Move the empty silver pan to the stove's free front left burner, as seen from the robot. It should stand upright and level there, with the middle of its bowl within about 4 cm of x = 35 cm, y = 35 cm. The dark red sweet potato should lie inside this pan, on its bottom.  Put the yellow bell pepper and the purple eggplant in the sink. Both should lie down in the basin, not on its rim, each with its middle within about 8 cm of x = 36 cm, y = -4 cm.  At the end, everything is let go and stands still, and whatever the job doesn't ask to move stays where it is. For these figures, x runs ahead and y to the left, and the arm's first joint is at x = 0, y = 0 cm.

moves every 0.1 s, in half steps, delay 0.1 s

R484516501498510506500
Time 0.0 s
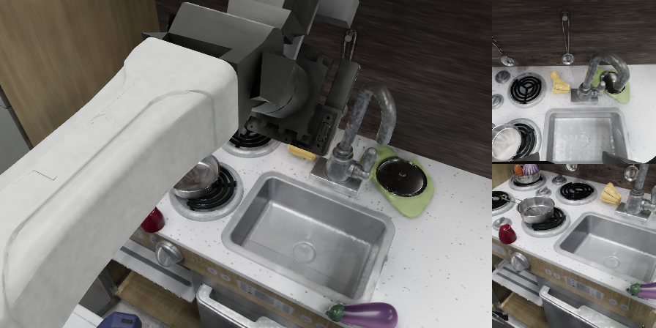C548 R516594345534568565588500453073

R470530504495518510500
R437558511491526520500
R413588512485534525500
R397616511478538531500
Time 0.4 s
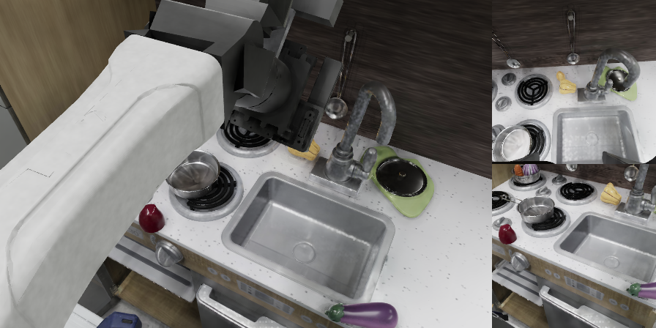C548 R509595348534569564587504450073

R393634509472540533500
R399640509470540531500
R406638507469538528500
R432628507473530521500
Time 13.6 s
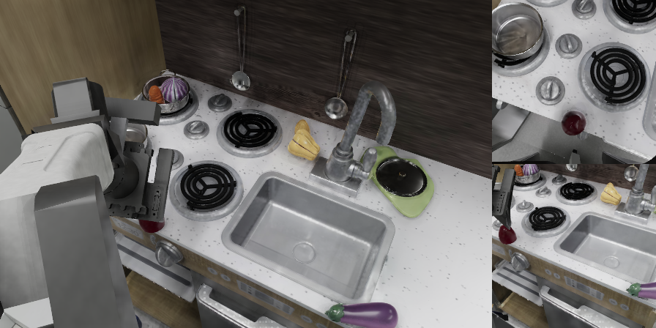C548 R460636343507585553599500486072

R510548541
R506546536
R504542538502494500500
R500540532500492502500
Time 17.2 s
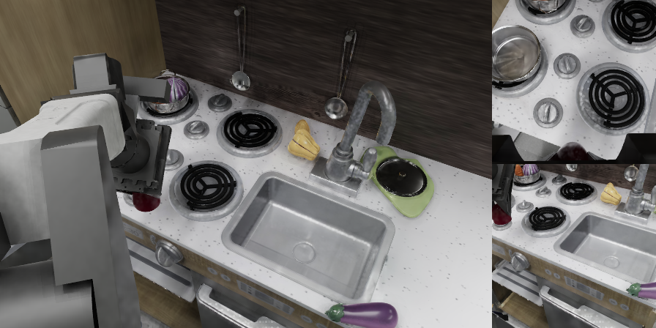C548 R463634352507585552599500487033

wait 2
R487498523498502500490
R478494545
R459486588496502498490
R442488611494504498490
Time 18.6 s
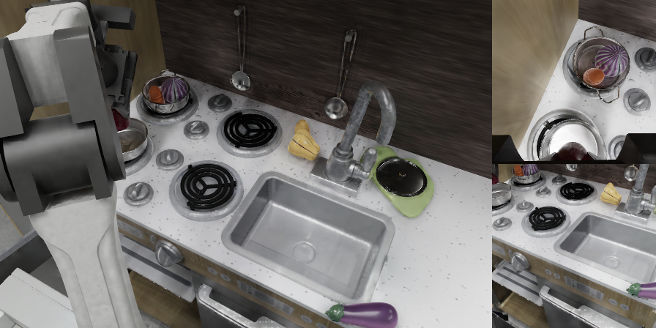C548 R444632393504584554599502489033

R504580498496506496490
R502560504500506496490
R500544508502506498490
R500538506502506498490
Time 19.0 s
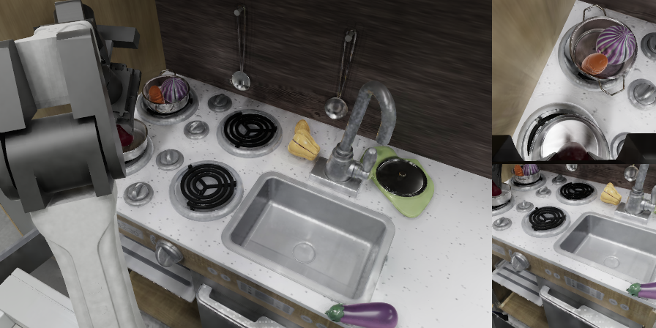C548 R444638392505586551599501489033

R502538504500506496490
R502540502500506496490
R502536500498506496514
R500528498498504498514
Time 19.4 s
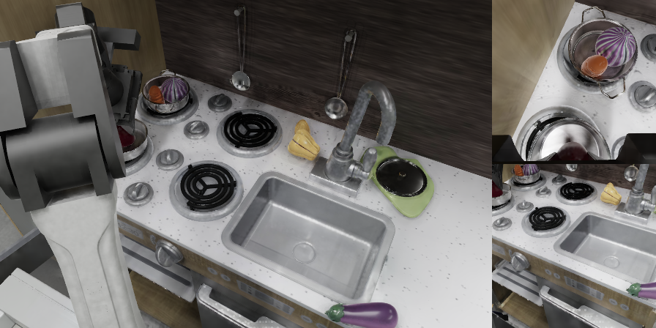C548 R444641392507585552599500487033

R498512500500502500513
hold
R498494504
R500496502
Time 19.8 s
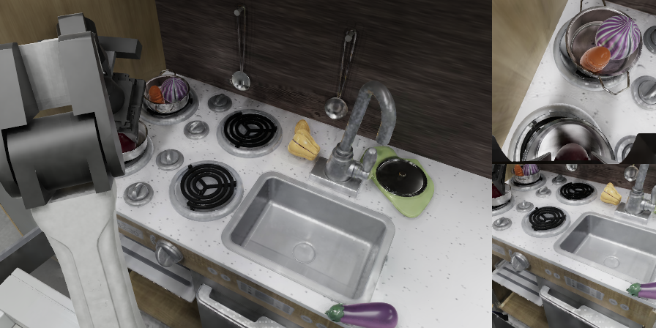C548 R444644392508585552599499486046

R500496500
R500496500
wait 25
R503476490496500498500
R505456480492500498500
R505410484492498498500
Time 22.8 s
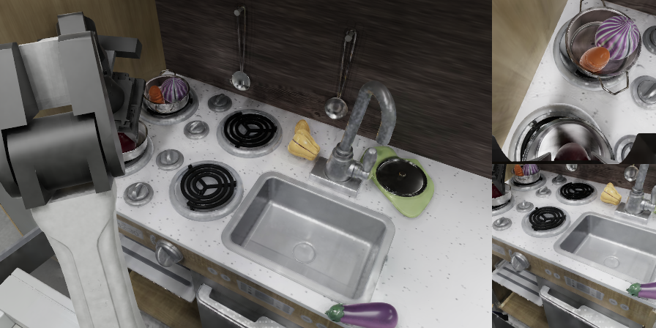C548 R444643392508586551599499486046

R503374488496494498500
R540370492498480492528
R581390488499466484528
R629440475491456476516
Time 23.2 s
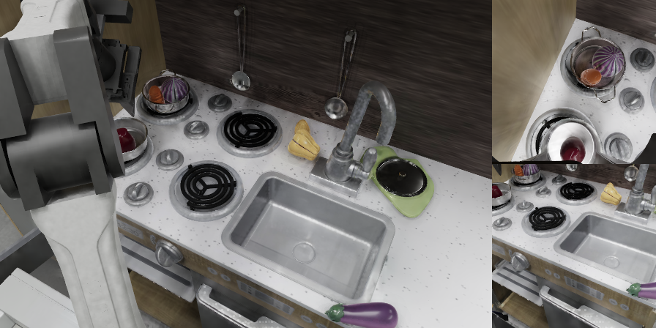C548 R445626393506585552600498491067

R664480474490452469500
R676506473486448467500
R668520466484444465500
R656520472486440467500
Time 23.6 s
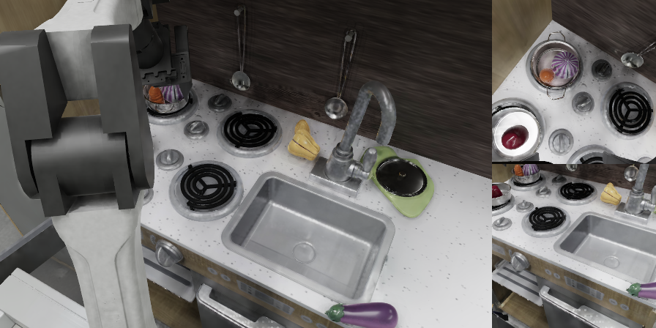C548 R470620391508587549598485509074

R652516474488438467500
R653508478490438469500
R657504482492440470500
R655506484494442470500
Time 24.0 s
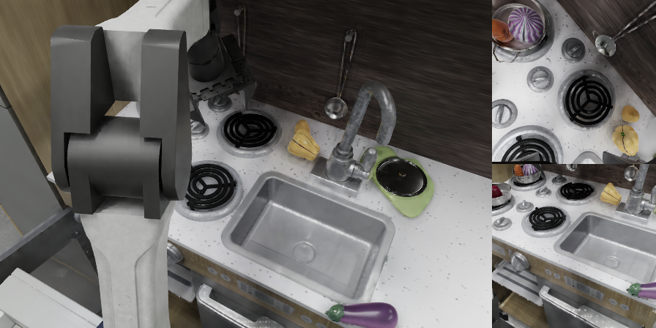C548 R496623386509590544590474535074

R651510484492444470500
R624528494493454476500
R602546505493464480500
R561560515495474488500
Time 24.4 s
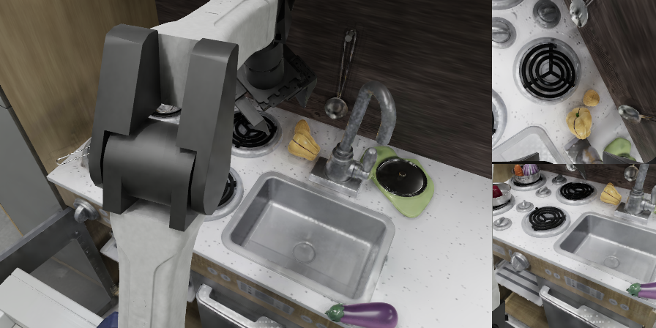C548 R520623383511590543577465553074

R535572524494484494500
R517556525498490498500
R511538521500494498500
R511524519
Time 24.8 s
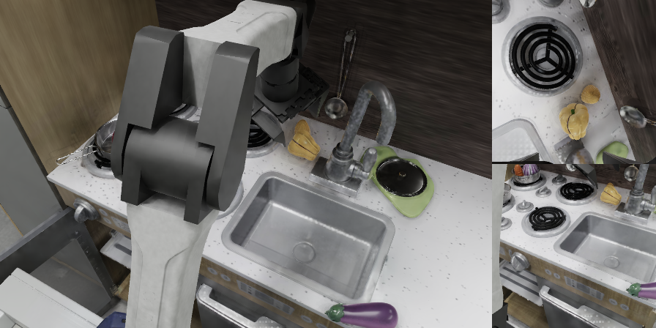C548 R525629383510591540572466560074

R511518517
R511518517
R511520517
R511520515
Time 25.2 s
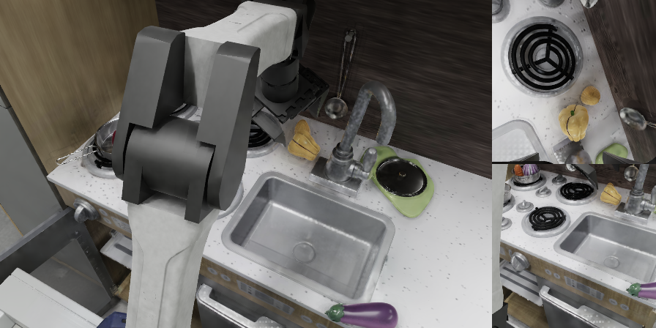C548 R525629384510591540572465560074

R508518508
R506510500
R504502498
R502500496
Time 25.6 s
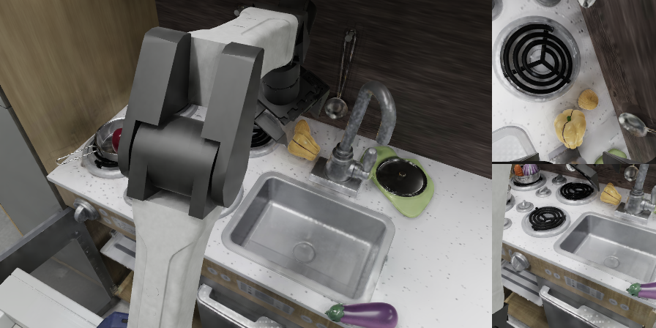C548 R526632386511590541571464561074

R500500496
R498500496
R498500496
R498502496
R498502496
R498502496
R498500496
R498502496
R498500496
R498502496
R498500496
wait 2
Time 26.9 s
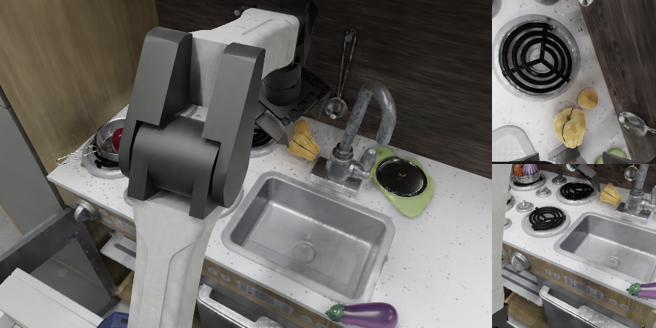C548 R526632386511590541571464560074

hold
R501518512502502500494
R503538526504502500494
R504556534
R506572538
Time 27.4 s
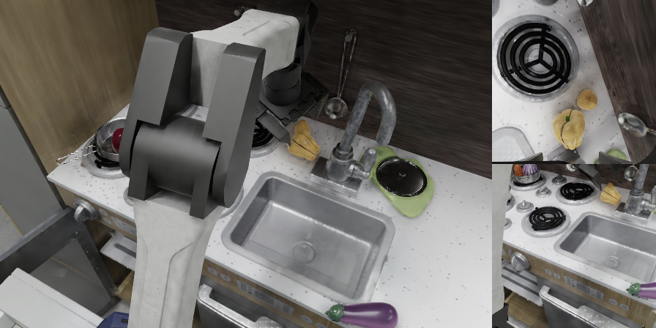C548 R527633387511590542571463560066

R504578534500502500500
R502572532498502500500
R501546526
R501522522
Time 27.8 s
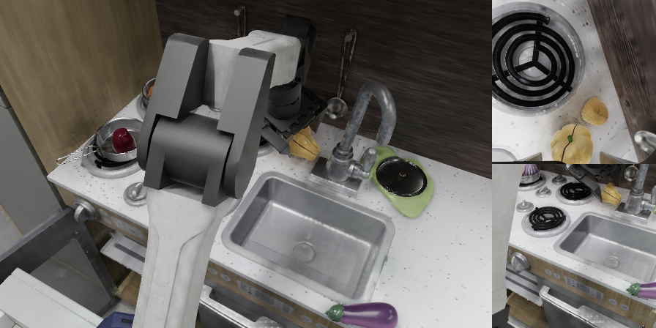C548 R528644389510591540571466561067

R501502522506502498500
R503494524508502498500
R501494524508502498500
R499494522506502498500
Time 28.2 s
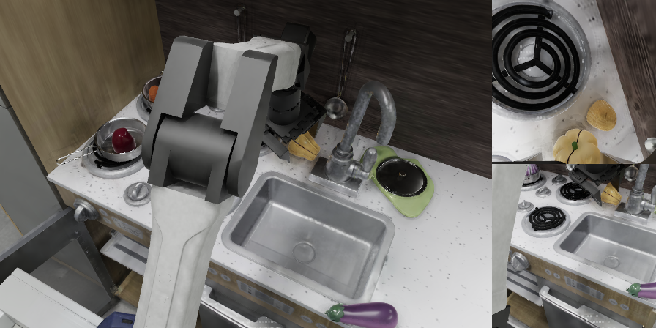C548 R528647390510592539571466561067

R501496520506502498460
R503496516504502498460
R501498510504502498460
R500500506502502498460
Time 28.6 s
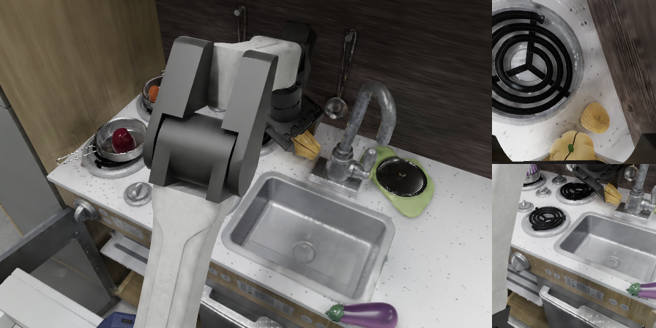C548 R528646391511591541572465560044

R498498502500500500460
R498500500500500500460
R494478494496498502490
R493454488494498502490
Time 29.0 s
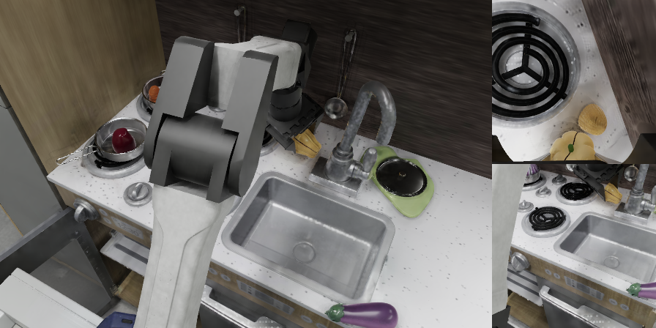C548 R529646392511590542572464559044

R494436492496500502490
R494430492496500500490
R493450484494500502490
R491470478492498502490
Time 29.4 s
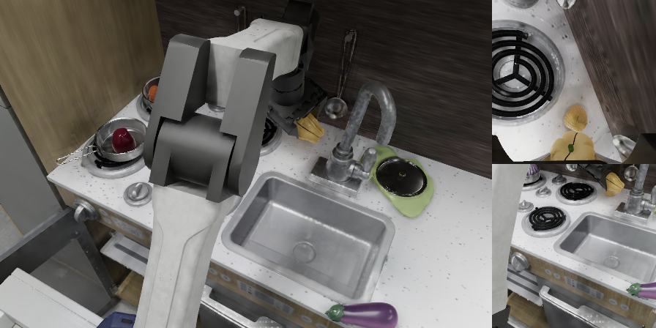C548 R529638395512589545572461558044

R489486471490500503490
R489488471490500503490
R491486474492500502490
R493486478494498502490
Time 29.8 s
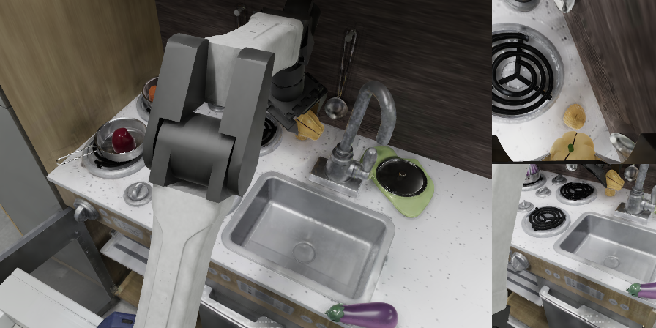C548 R529637395511589543572463558044

R495484482
R497482488
R498480494
R500480498
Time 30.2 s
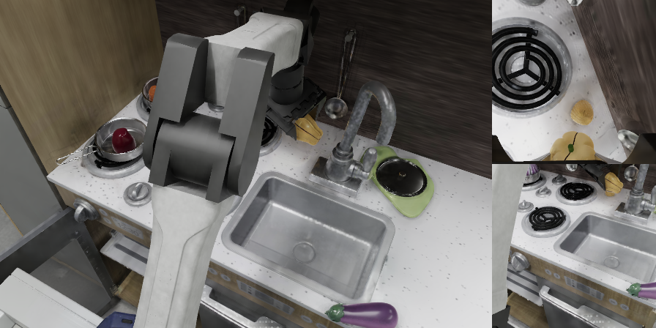C548 R528637392510591540572466560044

R500484502
R502492502
hold
R500508500
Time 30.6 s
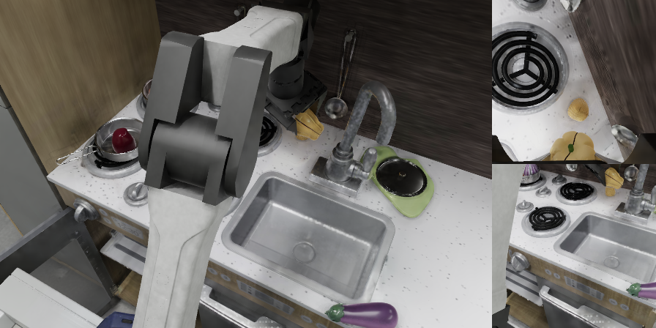C548 R528634392511590542572464559044

R500508500
R500508500
R502508500
R500508500
R500508500
R500508500
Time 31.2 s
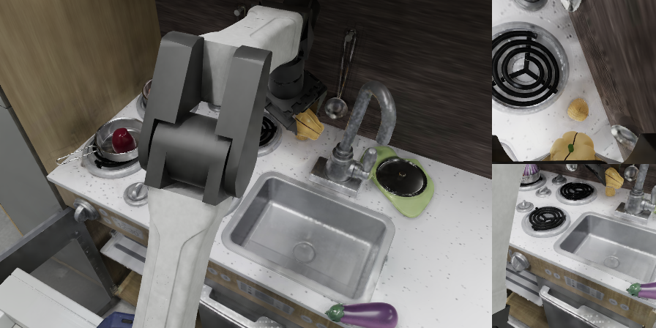C548 R528634392511590542572464560043

R500508500
R500508500
R500508500
R500506500
R502504502
R502504502
hold
R487502489502490498490
R473500477506478498490
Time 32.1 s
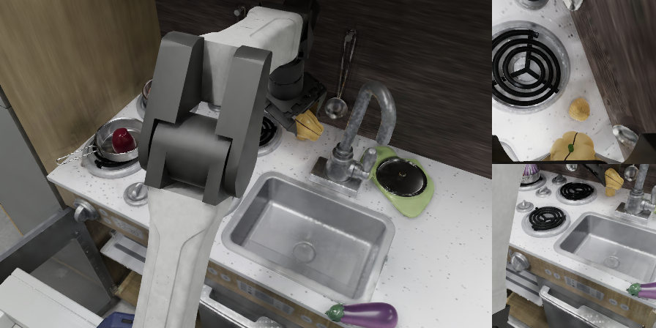C548 R528635392510590541572464560043

R451494435506460498490
R438470419512446497490
R457452408520438495490
R483450407524438495490
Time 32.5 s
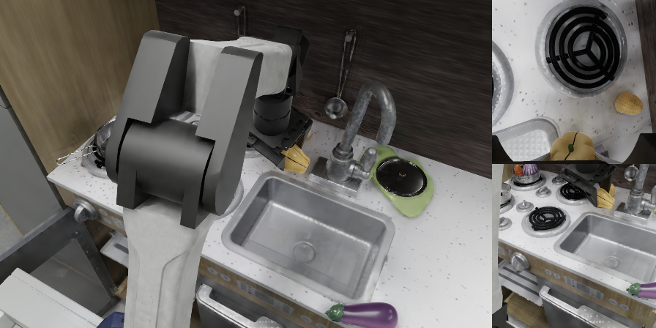C548 R520641375502593536560471574043

R508490430524450495490
R531534445518466495490
R525568481514480495490
R514580505512488497490
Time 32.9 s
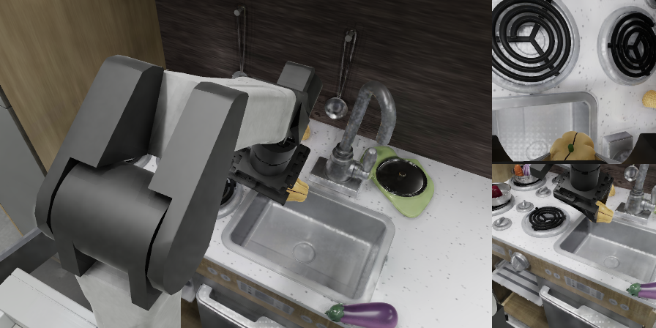C548 R519642359493591540543466584043

R509574522512494497490
R511576525510496499490
R507570514506498500490
R504562508504500502490
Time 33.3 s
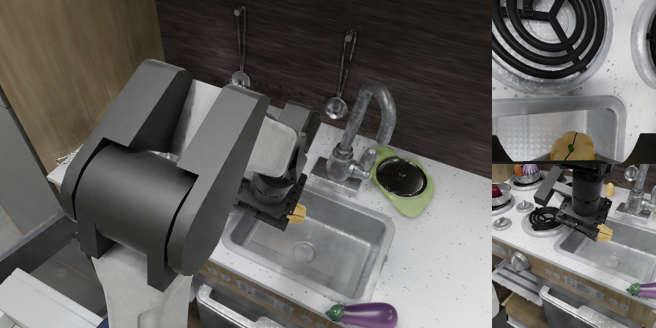C548 R519655358492591541540465585043

R506538508
R505520510
R507508510
R506508508
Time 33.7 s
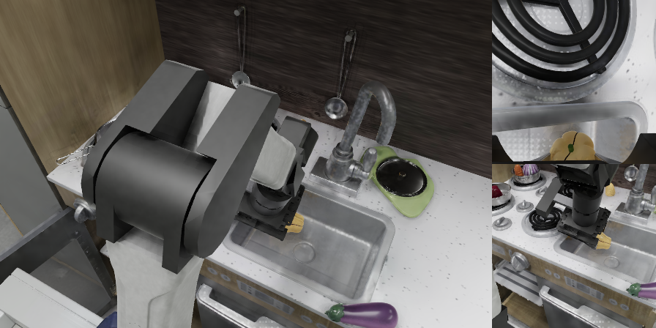C548 R519661358492591541539465585043

R504510504
R502510502
R502510500500500504526
R502506498500502502526
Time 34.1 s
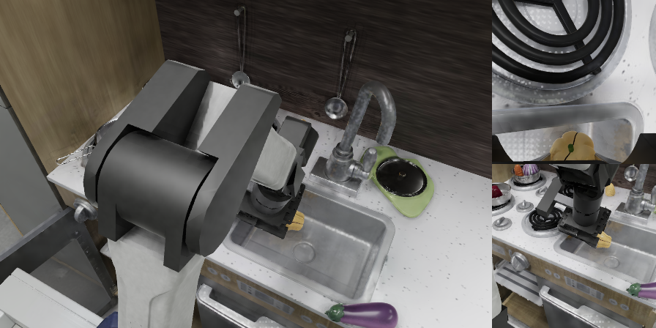C548 R519661359492590543539464584044

R504502500500500502525
R502500500500500500506
hold
hold
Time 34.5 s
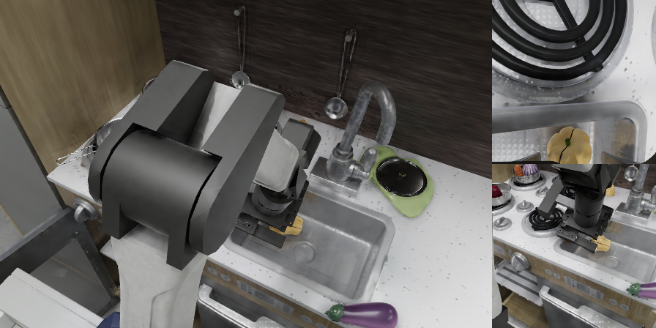C548 R519662359491590543540464584069

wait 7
R497476490494500502500
R491454480490500505500
R493402484492504506500
R498348492498506502500
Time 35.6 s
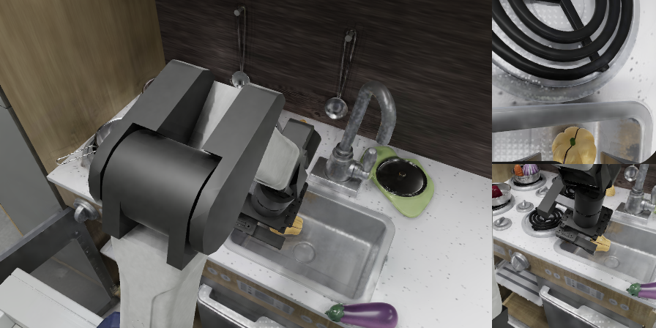C548 R518661357489591539540468586069

R510324497512528501500
R517332489522550501500
R514392461522574507505
R515442443521588513505
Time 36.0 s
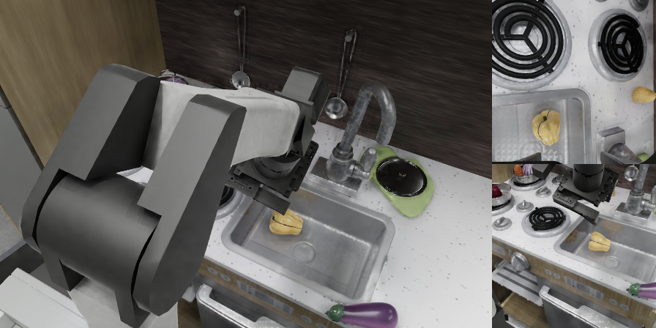C548 R520637360495587550548458577069

R516478431521596517500
R518492429523598515500
R525484439529600512500
R527474447534602508500
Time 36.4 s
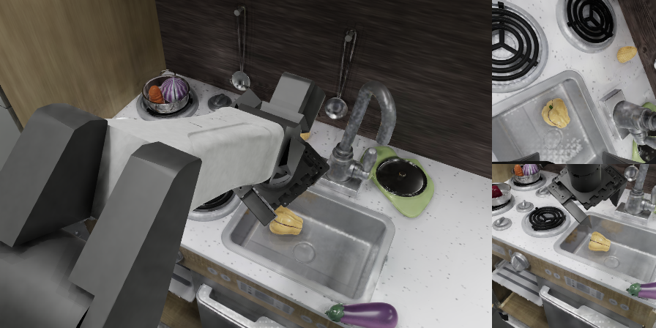C548 R521635349510584554578460548073

R531470449536602506500
R529472449536602506500
R527478445536602508500
R525480441536602508500
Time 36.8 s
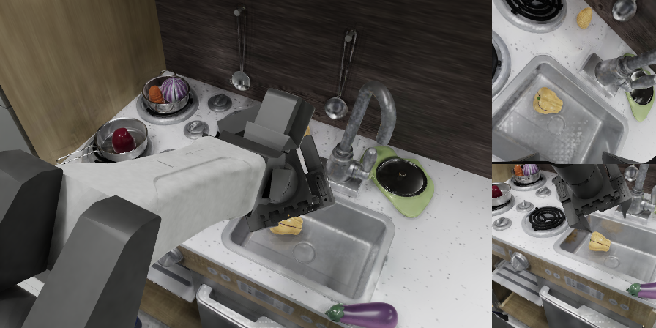C548 R523634342532578554591460505073

R523482439536602508500
R521482437536602506500
R521484437536602506500
R519486435536602506500
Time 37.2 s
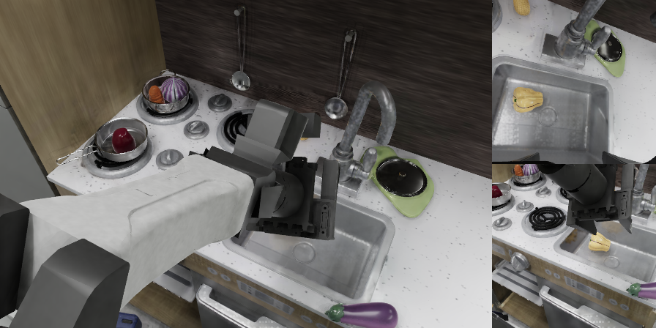C548 R525633334551574545585466460073

R516490431534602508500
R510494424532600510500
R506498418527600511500
R506500416527598511500
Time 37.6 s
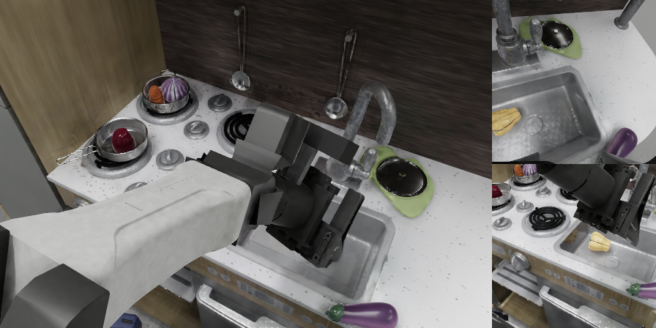C548 R528632327565570530559478422073

R510500420526596509500
R514496427528594507500
R521496439526582505500
R529498451524572503500
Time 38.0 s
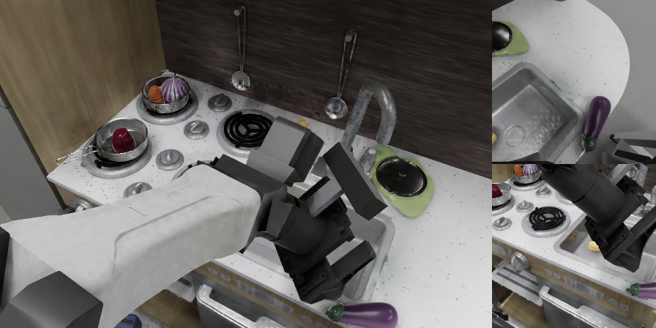C548 R530634317569572508521491403073

R532506466516552501500
R529512473510536501500
R519506485506522498500
R514496495506514496500
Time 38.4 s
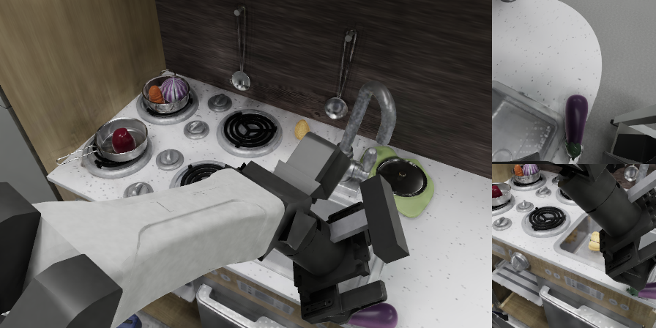C548 R534637311567574495497496400073

R508490502506510494500
R508488502506508494500
R508488502506508494500
R508488502504508494500
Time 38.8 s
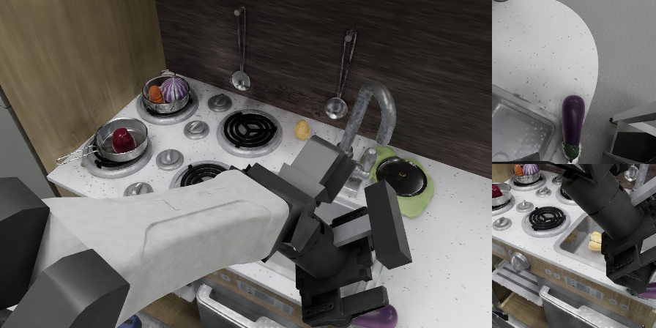C548 R534637311566575494494497400073

R508488500504506494500
R508488500502504494500
R506490502
R506490502
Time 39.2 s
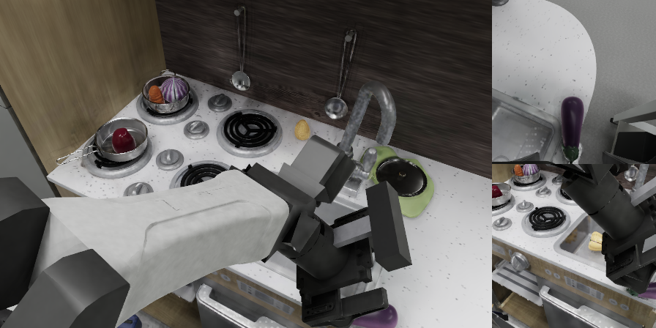C548 R535637310567574493492497400073

R504492504
R504492504
R502494504
R502496504
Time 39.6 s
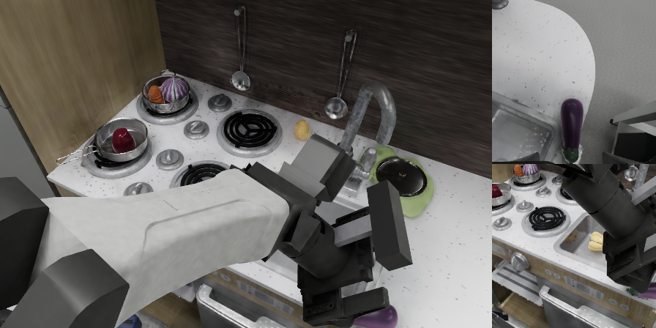C548 R535637310568573492491498400073

R500496502
R500496502
R500496502
hold
hold
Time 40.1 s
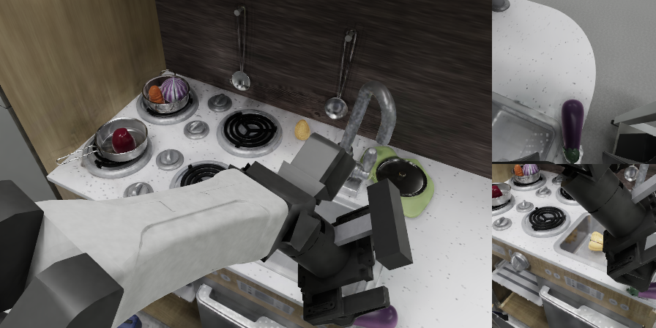C548 R535636311568573493491498400073

hold
R520512503502500500495
R542522504504500498495
R552536499504502498500
R548552496
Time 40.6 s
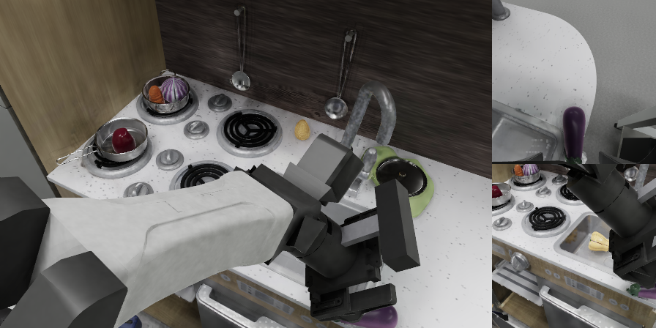C548 R539636311570571493488501401066

R536560498498494506500
R528566495496492508500
R519570489493494512500
R511572483493494514500
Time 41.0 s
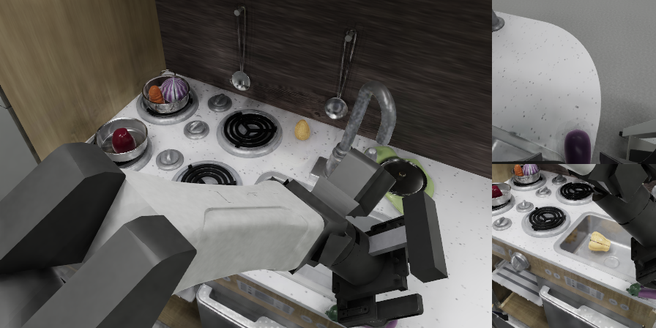C548 R548640311572569492486503401067

R497560484493494514500
R487550487493494512500
R479542489493492512500
R477542487493494514500
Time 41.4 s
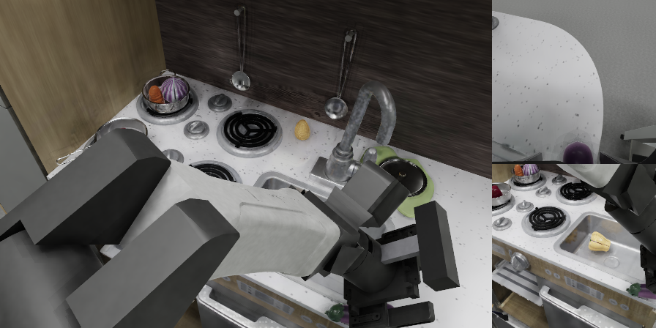C548 R552643310572569492486503401067

R473544485491494516500
R473544485491494516500
R475540485491494514460
R483526489495496510460
